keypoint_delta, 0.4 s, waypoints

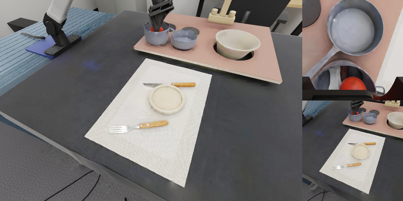R 17 271 604, 31 93 -20, -5 -20 -98, 48. Camera 373, -1 81 59, 100 2 0

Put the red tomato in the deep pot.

R501503501501503510500499489
